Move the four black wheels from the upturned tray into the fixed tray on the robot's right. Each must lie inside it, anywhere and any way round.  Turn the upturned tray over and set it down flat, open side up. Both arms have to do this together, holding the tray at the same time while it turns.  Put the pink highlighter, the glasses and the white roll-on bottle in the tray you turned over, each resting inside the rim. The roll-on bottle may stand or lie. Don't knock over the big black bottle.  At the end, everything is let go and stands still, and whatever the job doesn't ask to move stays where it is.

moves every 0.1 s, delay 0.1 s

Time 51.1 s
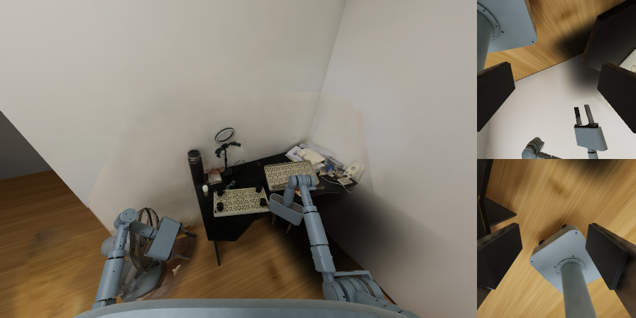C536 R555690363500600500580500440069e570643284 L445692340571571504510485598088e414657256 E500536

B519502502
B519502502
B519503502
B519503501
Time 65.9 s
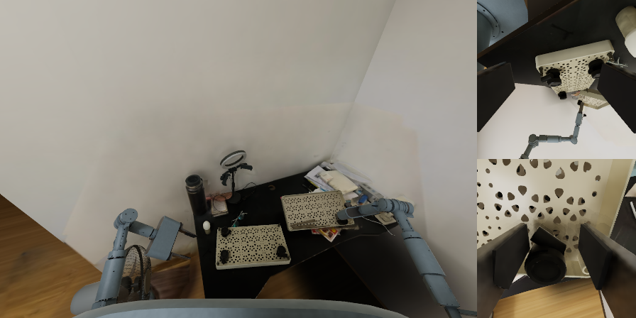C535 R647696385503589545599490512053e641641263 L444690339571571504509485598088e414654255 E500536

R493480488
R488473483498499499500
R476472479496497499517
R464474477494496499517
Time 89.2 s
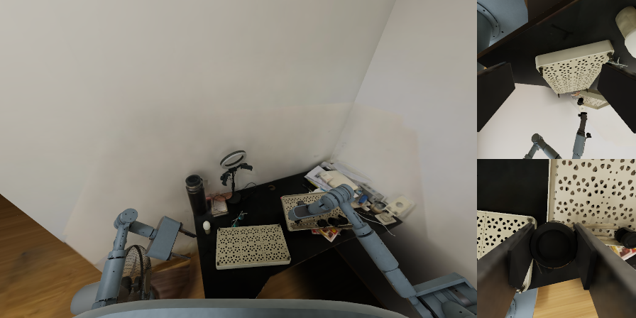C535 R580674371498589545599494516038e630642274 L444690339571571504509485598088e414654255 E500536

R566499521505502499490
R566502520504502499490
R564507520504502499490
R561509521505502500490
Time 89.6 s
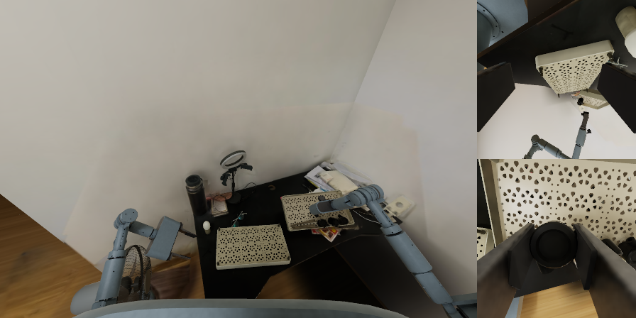C535 R607675381500586551599492514038e644638268 L444690339571571504509485598088e414654255 E500536

R550517518503502500490
R539524518502501500490
R524528517e495504497
R513530515501501500490e489507501
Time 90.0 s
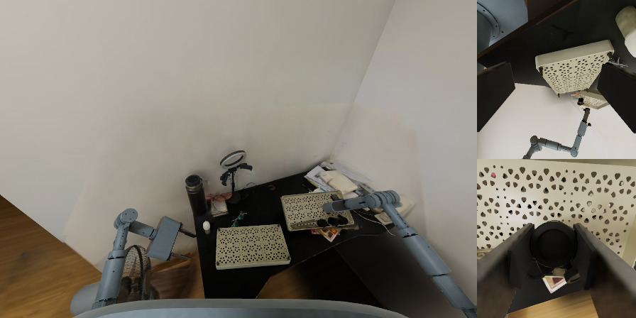C535 R626684389501584555599491512038e649637264 L444690339571571504509485598088e414654255 E500536

R505525512
R501520509
R500512506
R500506503
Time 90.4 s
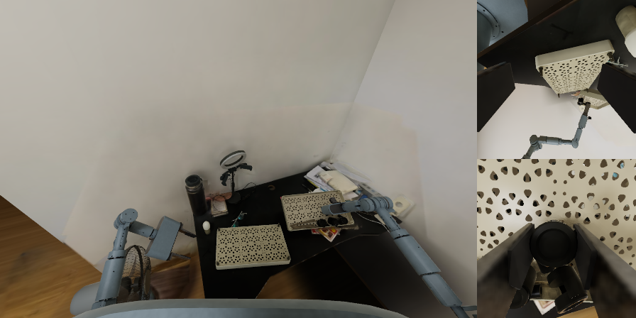C535 R627693393501583555599492511038e646638264 L444690339571571504509485598088e414654255 E500536

R500502501
hold
hold
hold
R500500500500500500514 L504503502498497502460
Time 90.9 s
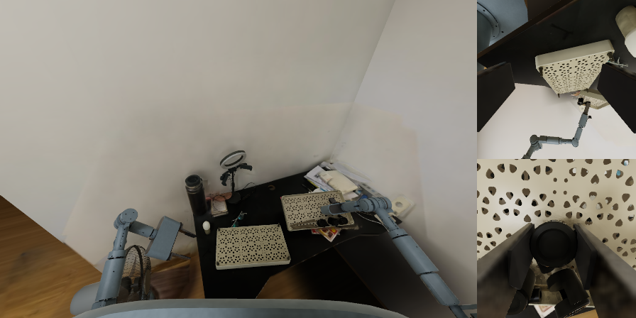C535 R627693393501583555599492511038e645638265 L444690339571571504509485598088e414654254 E500536

R500500500500500500513 L508506505496493504460
R500494497500500500510 L517512511494485508460e509501490
R499488494 L524517515491479511460e514501488
R496481489499502502500 L529522514491477511471
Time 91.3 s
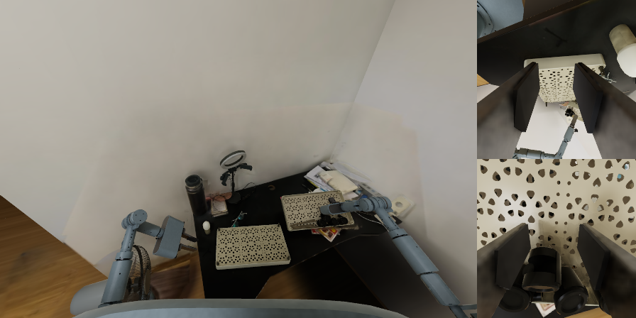C535 R626691393500583556599492512051e645638265 L449694343562578511492493599024e418654253 E500536

R493474485498505505500 L530525516491476511491
R485474482495510511460 L525520512493481508500e515498497
R479476480492515515460 L519515508496487505505e497502498
R472488481489520519473 L507511503498494503505
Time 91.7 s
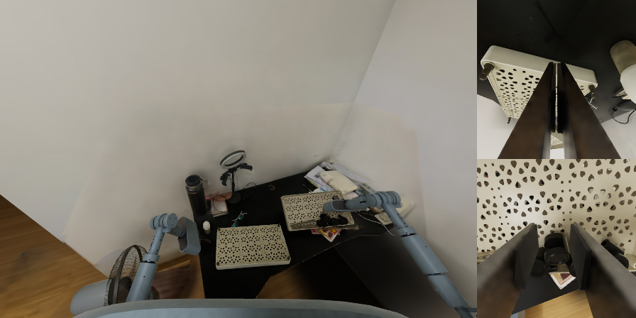C535 R622682385497587550600504499022e645638265 L460703350546587519461501592000e427653250 E500536

R463500482487525523493 L502506499499499501505
R459509481485527523500 L500502500500500501505e478505501
R455516479483527522500 L500500500500500500505e469506502
R455521478482527520500 L499501499500500500505
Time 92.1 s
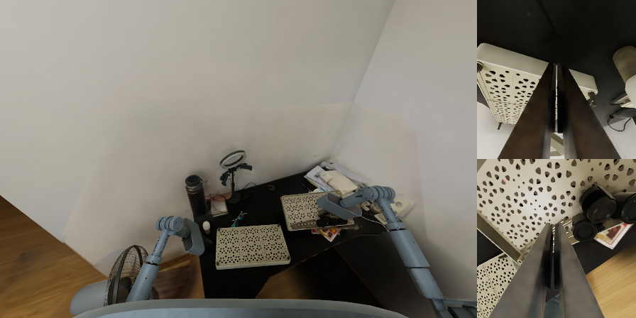C535 R604683375481593532581533452001e632643269 L461705350543588519457501590001e422655250 E500536

R455524478480527519500 L499501500500500500505
R454525478478528518500 L500500500500500500505e476503504
R455525479477528516500 L500500500500500500505e470503505
R459525480477527513500 L497501499500501501505
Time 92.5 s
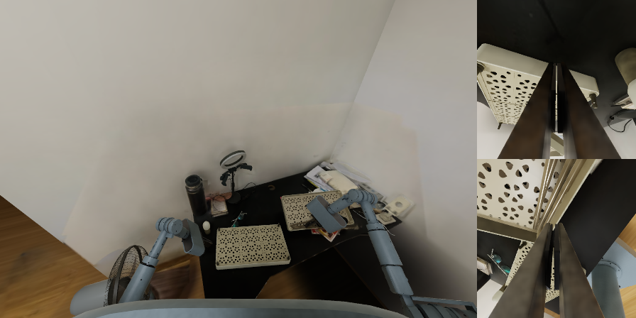C535 R585695365466593513541527413001e617647272 L460706349543588519457502590001e414656251 E500536

R462524481477526511500e462504505 L498500500500500501505
R469521485481520509500e469502505 L500500500500500500505e486500503
R476516489485515507500 L500500500500500500505e482500504
R486512493490510504500 L499500500500500501505
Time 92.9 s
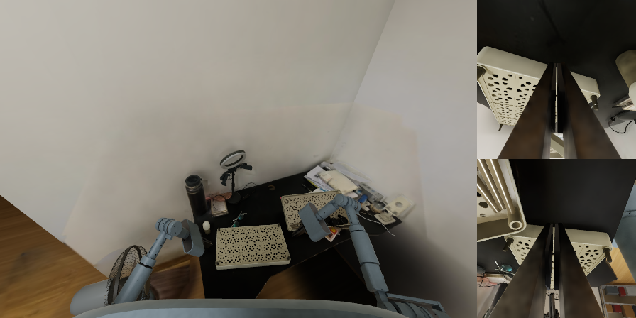C535 R572703359456590500511505401001e605648273 L461706349543588518457502590001e410656251 E500536

R492509497495505502500 L500500500500500500505
R497504499 L500500500500500500505
L500500500500500500505e493500502
L500500500500500500505e493500502
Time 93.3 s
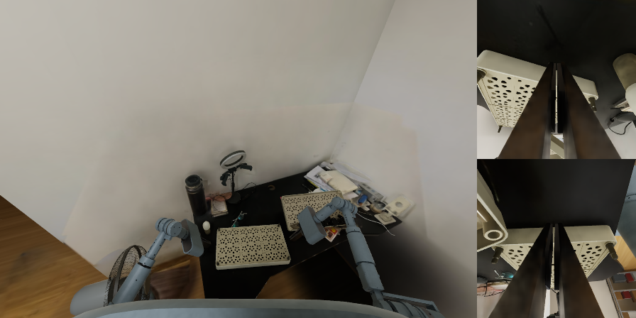C535 R570706357454588496503497400001e603648274 L461706349543589518457502590001e407656252 E500536

L499500500500500500505
L500499500500500500505
L500499501500500500505
L500500501500500500505
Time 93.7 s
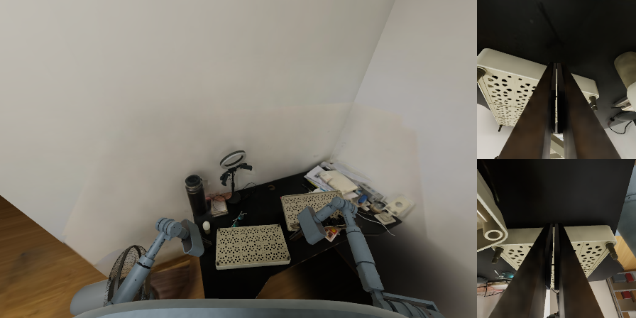C535 R570706357454588496503497400001e603648274 L461706350543588519457502590001e406656252 E500536

L500500500500500500505
L500500500500500500505
L500500500500500500505
R498505500 L501504500500500500505
R497510500 L502509500500500500505
R494517499 L504517500500500500505
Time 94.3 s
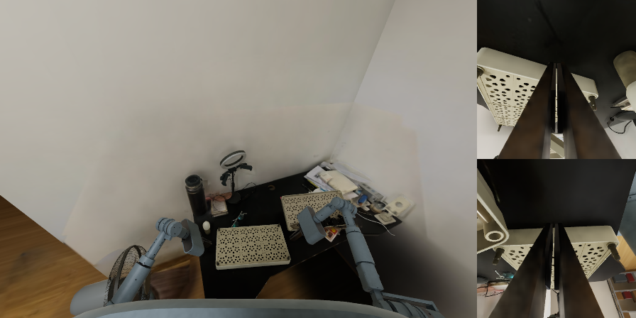C535 R570708358453588497503498400001e602648273 L461707350543588519457502590001e406656252 E500536

R492522499 L505522500500500500505
R490518498 L507518499500500500505e495500500
R488512498 L510513500500500500505e495500502
R489504498 L510505499500500500505
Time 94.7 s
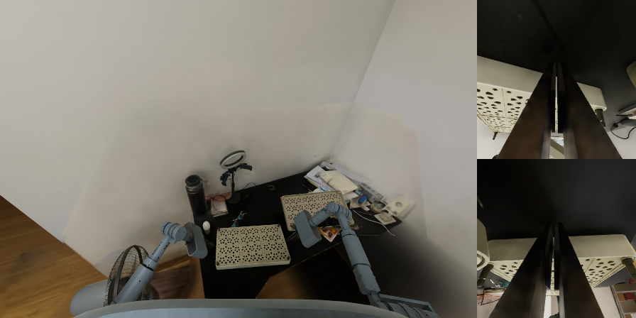C535 R566715357453588497503498400001e600649272 L465715351543588520457501590001e406656252 E500536

R490498498 L509498499
R494496492499502499500 L505496493500502500500
R498494485499503499500 L502494488499504500500e490500498
R497495475499504500500 L500495479498505500500e487501494
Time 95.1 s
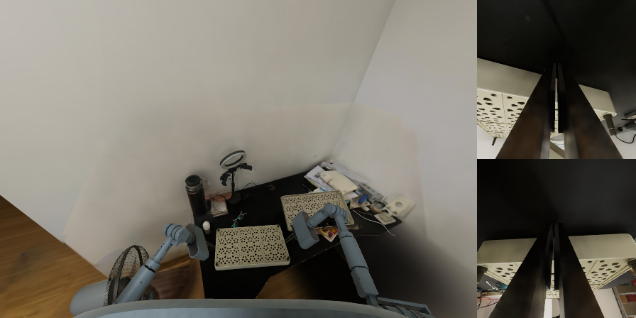C535 R564714354455589497500497400001e598651268 L465714347542589517459502591001e404656251 E500536

R496497467498506501500 L498496473499506500500
R491499463498507501500 L494498471498507500500
R488501462498507500500 L490499471496506499500
R483501461498506500500 L485500475496504499500
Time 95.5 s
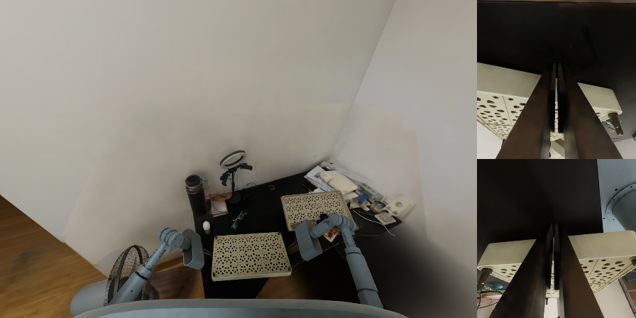C535 R562714342455589500491495401001e596654256 L462713337543590511467504594001e399657247 E500536

R479501462498506500500 L481500478495503499500
R474502465499505500500 L476501482494502499500
R470501468500503501500 L473501487495501499500
R470502472 L474502491495500499500e491499496
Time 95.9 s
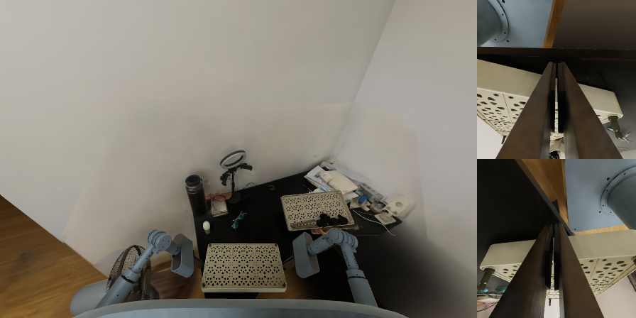C535 R551714325455589502482493402001e589656238 L452714327544590501471513595001e392656244 E500536

R472504477501501500500e479498473 L475504494495499499500e493499499
R479504485e483498481 L483503498497499499500
R486503490 L489502499498499500500
R494501496 L496501499
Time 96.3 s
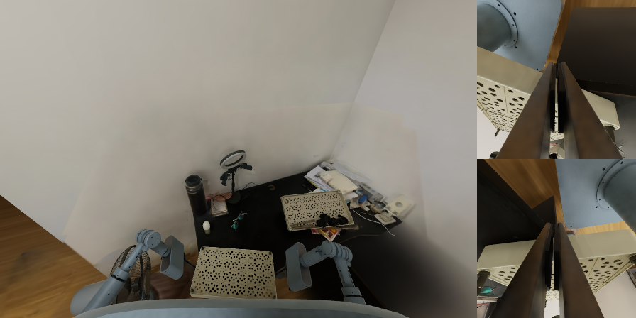C535 R543716318455589503481494402001e583656229 L443715325545589496470519594001e389656243 E500536

R497499499
hold
hold
R505500499 L495500501
R511500498 L489500501
